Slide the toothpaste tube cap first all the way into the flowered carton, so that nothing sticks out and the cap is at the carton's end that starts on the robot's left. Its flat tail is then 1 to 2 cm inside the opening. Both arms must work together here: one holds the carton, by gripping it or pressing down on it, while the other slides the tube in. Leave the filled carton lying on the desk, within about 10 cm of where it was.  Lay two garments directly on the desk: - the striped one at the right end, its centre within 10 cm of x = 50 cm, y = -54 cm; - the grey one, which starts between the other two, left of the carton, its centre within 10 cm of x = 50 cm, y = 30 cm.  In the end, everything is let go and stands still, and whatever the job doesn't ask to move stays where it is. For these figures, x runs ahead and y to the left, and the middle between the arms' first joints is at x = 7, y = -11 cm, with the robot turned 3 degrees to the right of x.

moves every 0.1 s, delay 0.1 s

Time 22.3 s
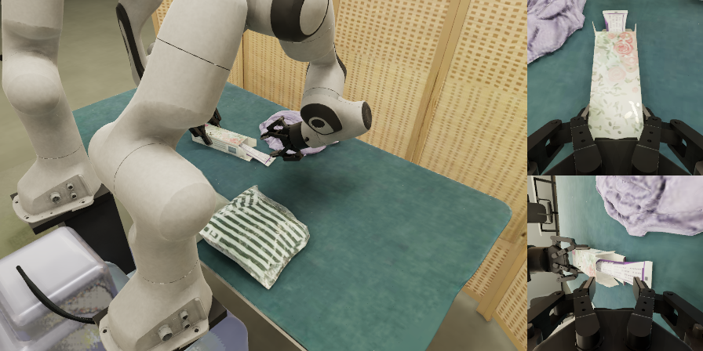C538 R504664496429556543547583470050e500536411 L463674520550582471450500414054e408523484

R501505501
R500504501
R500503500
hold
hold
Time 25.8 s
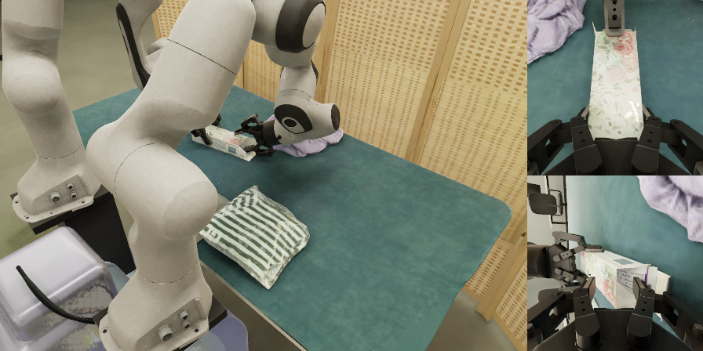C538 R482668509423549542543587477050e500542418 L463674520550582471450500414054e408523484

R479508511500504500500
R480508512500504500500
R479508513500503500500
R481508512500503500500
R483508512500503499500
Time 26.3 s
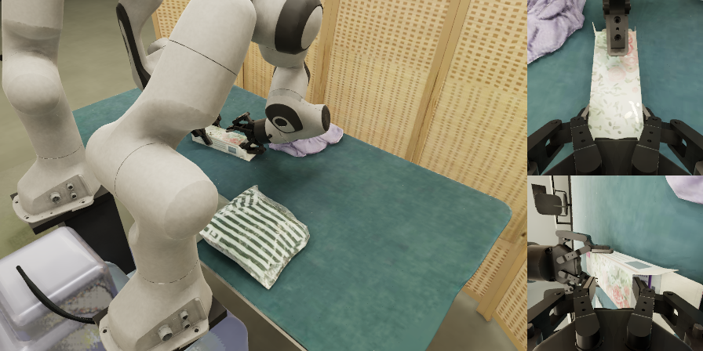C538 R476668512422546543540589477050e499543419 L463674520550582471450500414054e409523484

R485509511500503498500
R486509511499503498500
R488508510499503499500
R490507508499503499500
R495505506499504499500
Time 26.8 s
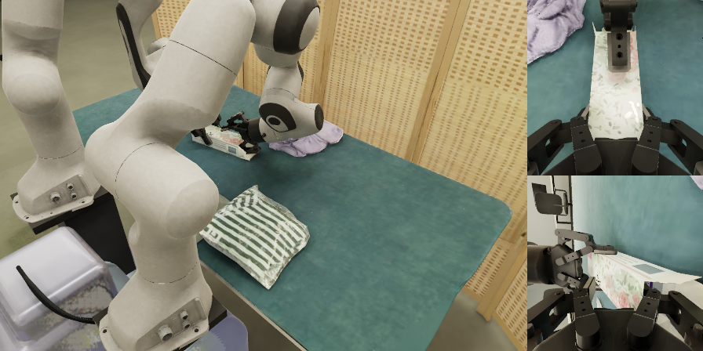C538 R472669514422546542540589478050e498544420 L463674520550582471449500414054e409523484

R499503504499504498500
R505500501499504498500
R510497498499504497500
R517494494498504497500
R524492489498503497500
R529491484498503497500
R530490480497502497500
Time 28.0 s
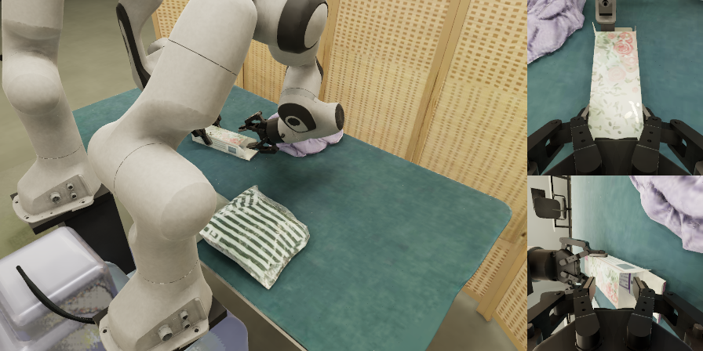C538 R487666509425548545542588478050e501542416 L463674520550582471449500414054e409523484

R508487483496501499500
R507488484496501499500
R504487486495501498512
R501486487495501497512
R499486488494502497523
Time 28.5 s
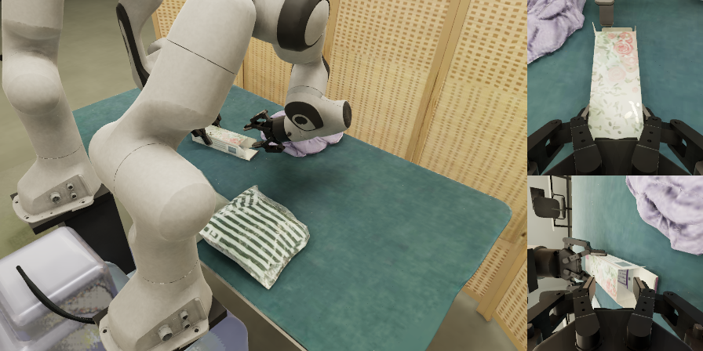C538 R491664507425549544544587478056e501540414 L463674520550582471449500414054e409523484

R498485488494502496512
R498486488493502495523
R498487488493502494512
R498490489494502495512
R497494490494502495500
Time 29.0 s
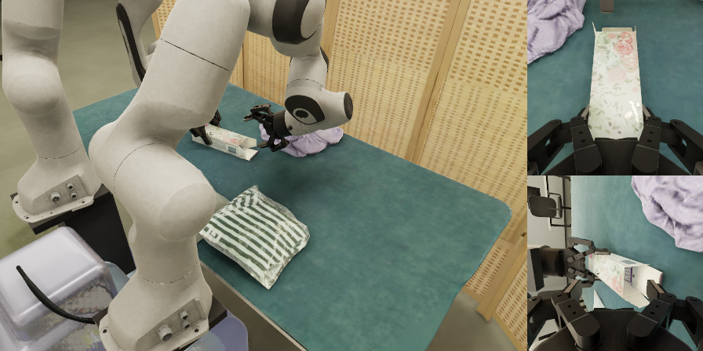C538 R492659507426551543545586476085e499537413 L463674520550582471449500414054e409523484

R497497490495502496500
R497499491495502497500
R498500491495502497500
R498499491495502497500
R499499491495502497500
R499499492495502497500
R499499492495502497500
R498499492495503497500
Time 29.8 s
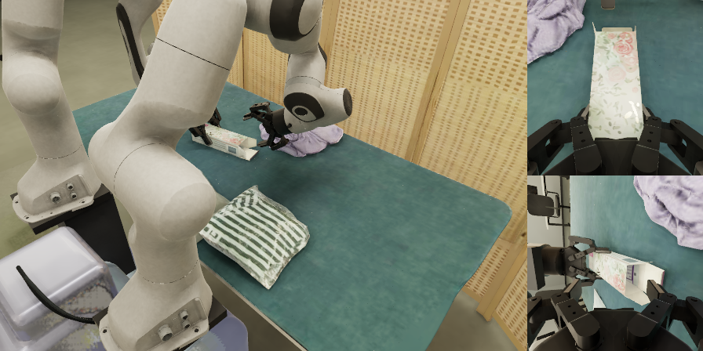C538 R491659506426552542546585476085e498536412 L463674520550582471449500414054e409523484

R498499492496503497500
R498499492496503497500
R498498493496503497500
R499498493496503497500
R499498493496503497500
R499498493496503497500
R499498493496503497500
R499498493496503497500
R498497494496502497500
R498497495497501498500
R498497498
hold
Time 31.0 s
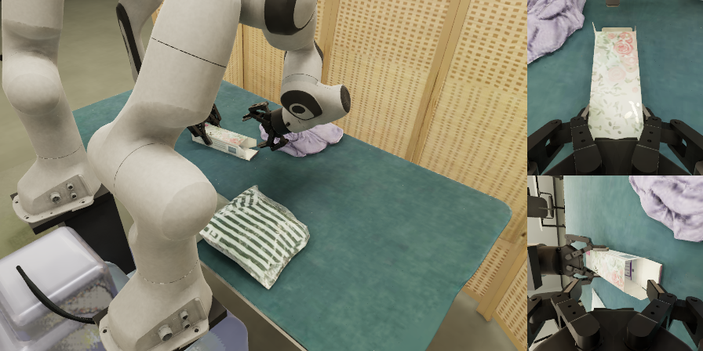C538 R491658505428556542548583472085e496534411 L463674520550582471449500414054e409523484

hold
R501502499
R501502499
hold
hold
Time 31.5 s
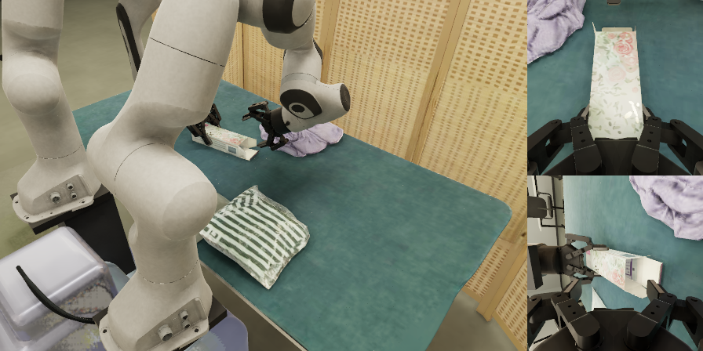C538 R491658504428556541548583472085e495533411 L463674520550582471449500414054e409523484

hold
hold
R507492496 L499501501500500500531
R516484491 L499501501500500500531
R523476486 L499501501500500500531
R525469482 L499501501500500500525
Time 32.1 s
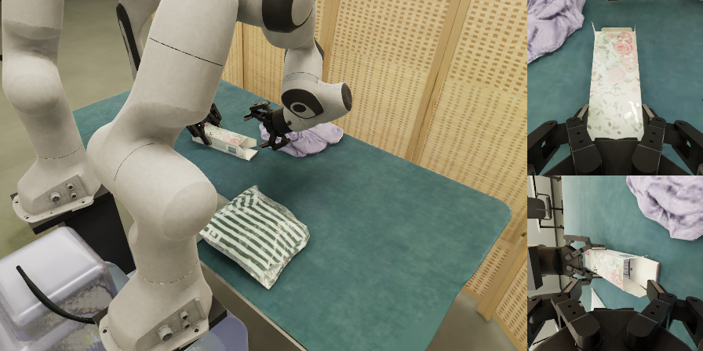C538 R493657503429557542549582471085e495532410 L462675520550582471449500414067e409524484

R523470477500501501500 L498487504501500500512
R519473472498502501500 L497473505
R512482465493504501500 L495461506
R506488460489506500500 L494450506501498498500
R501494456486508499500 L493447500502497498500
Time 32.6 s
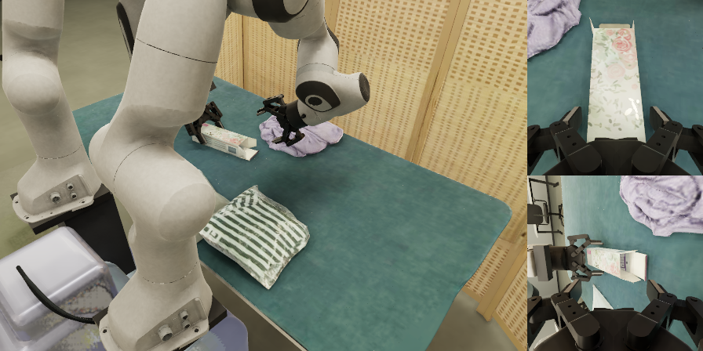C538 R503650496432560542549580465085e492527404 L462674521547583469447498415085e408523483

R499497454485510498500 L490449491502498498500
R499499453485511497500 L487460474504499501500
R499500453485511496500 L485470463506501504500
R499500453485510496500 L485479452508502506500
R500500453484510496500 L487483446509502507500
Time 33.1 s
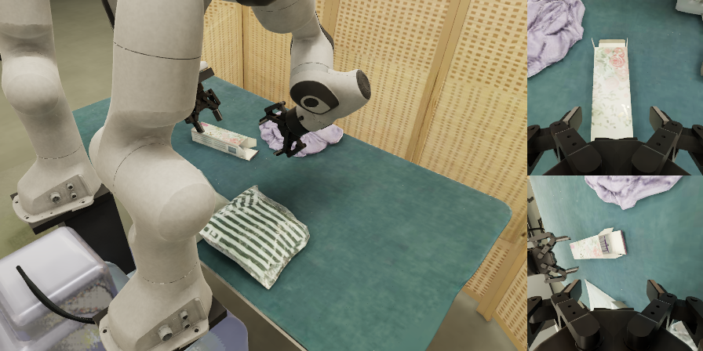C538 R504650479440570539544569442085e485520396 L460663517543586471447498416085e397516476

R500500454484510496500 L487485445509503507500
R500500455484511496500 L486485446509503507500
R499500455485511496500 L485485449509503507500
R499500455485511496500 L484485451509502507500
R499500455485511496500 L484486452510502506500
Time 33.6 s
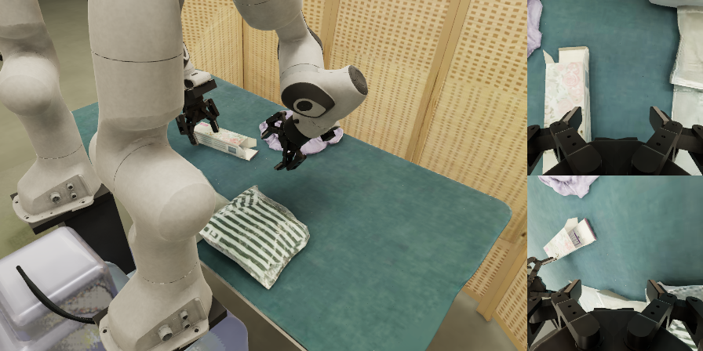C538 R505651464448579532537555425085e478515389 L459663499531592476442498418085e392513468

R499500455484511496500 L484486453510502506500
R499500455484510496500 L483486453510503505500
R500500456484510496500 L483486455510503505500
R500501456485511496500 L484486456510503505500
R501501455485511496500 L484487458510502505500
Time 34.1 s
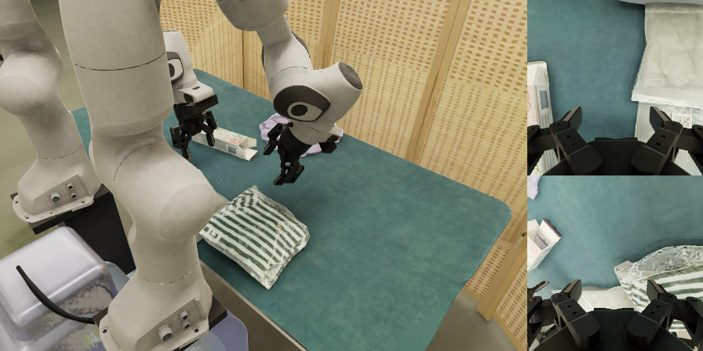C538 R506652449455587521527536411085e471512382 L456662480517597482438497422085e387511461

R501501454485511496500 L484487459510502504500
R502501453485511496500 L484487462510502503500
R503500456486511496500 L485488468510502503500
R502500461488509497500 L486488475509501502500
R502500467490508497500 L487489482508501502500
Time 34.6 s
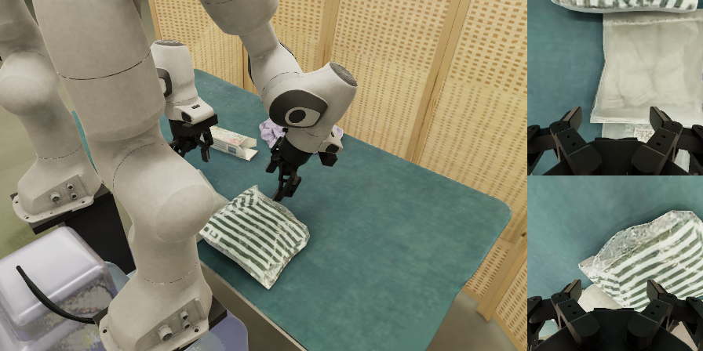C538 R506653433461592509515516402085e466511376 L454662461506599490434497425085e382510455

R502500477493505498500 L489489493506500500500
R502500480494504498500 L490489497506500500500
R502500482494503498500 L491490499505500499500
R502500483494503498500 L492490499505500499500
R502499484495503498500 L493490499505499499500
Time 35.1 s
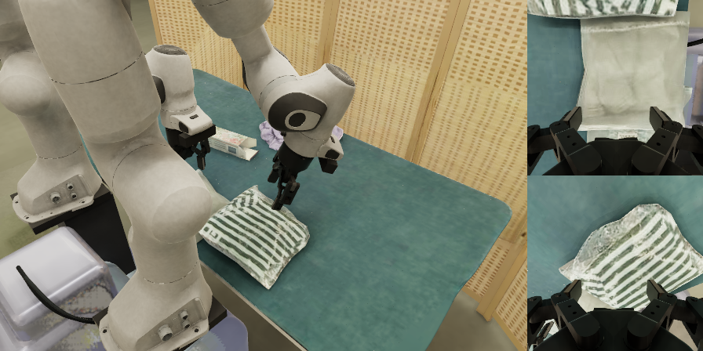C538 R507654426464593504508507401085e464510373 L451662453501600494432496427085e380510451

R501499485496503499500 L494489500505499499500
R501499485496502499500 L496489501505499499500
R501499485496502499500 L497489501505500498500
R501499486496502499500 L498489502505500498500
R501498489497501499500 L498489504504499498500
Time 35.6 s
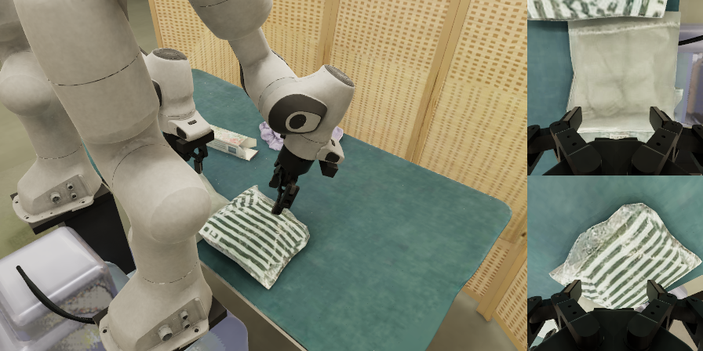C538 R507654422465594501504502400085e463510373 L450662449498600496431496427085e379510450

R500498491 L499489507504499497500
R500498493 L500489510504498497500
R500498494 L500490511504498496500
R500498494 L499490510504498497500
R501498494 L499490510503499496500
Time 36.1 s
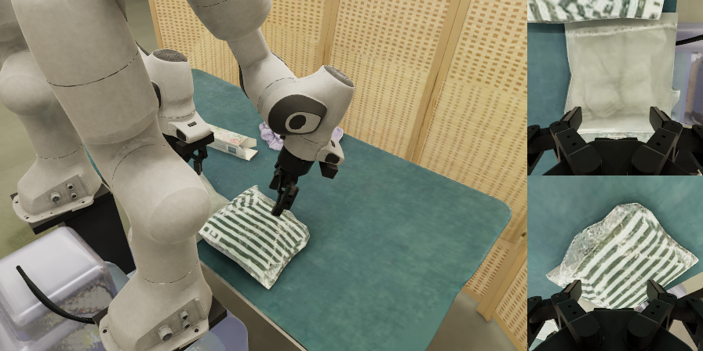C538 R507654421466594500503501400085e462510372 L450661448497600497431496427085e379510450

R501498494 L499490510503499496500
R501498494 L499490510503499496500
R501498494 L499490510503499496500
R501498494 L500490510503499496500
R500498495 L499490510503499496500
R498498497 L499490510503499496500
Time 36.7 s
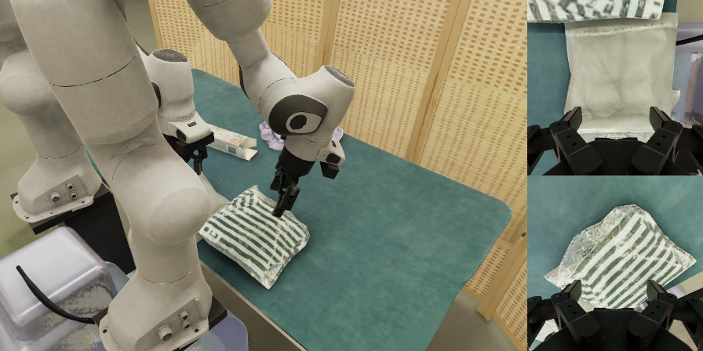C538 R508654420466594499504501400085e462510372 L450661448497600497431496427085e379510449

R498499499 L499490510503499496500
R497499500 L499490510503499496500
R498499500 L499490510503499496500
L499490510503499497500
L498492509503499497500
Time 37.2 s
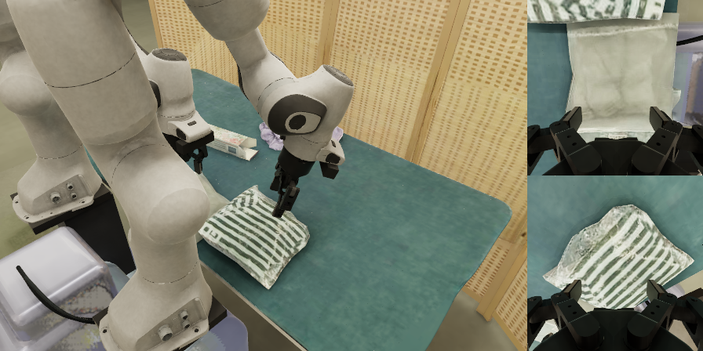C538 R508654420467594499504500400085e461510372 L450661449498600498432497427085e378510449

L499493506502499498500
L500495504
L500497502
L500498502
L500498501
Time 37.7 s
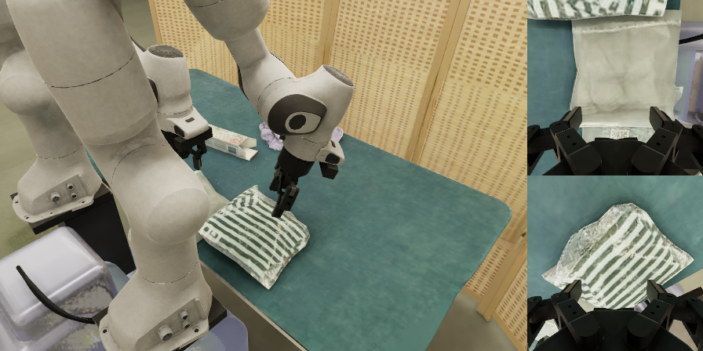C538 R507654419466594499504500400085e461510372 L449659450499600499432499427085e375510448

L501498501
L501498501
L501498501
R494513500 L503500498501500499483
R488526500 L505503495501500499483
R485536500 L507505492501500499467
R485543501 L510508490501500499482
